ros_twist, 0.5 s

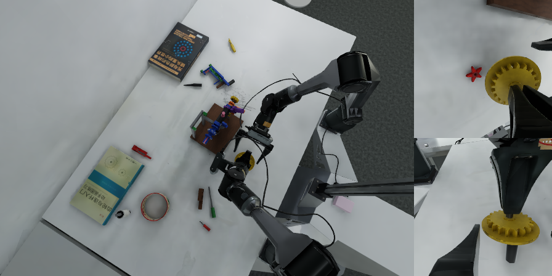R 259 33 64, -3 88 -47, 100 -2 -9, 91. L 258 74 76, -8 -48 -87, 4 -88 48, 10. Camera 321 237 876, 13 -22 -97, -87 -49 0

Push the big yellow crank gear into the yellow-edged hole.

right_twist: {linear: {x: 0.001, y: -0.005, z: 0.002}, angular: {x: 0.00, y: 0.00, z: 0.00}}
right_gripper: {position: 0.092}
left_twist: {linear: {x: 0.000, y: 0.000, z: 0.000}, angular: {x: 0.00, y: 0.00, z: 0.00}}
left_gripper: {position: 0.000}
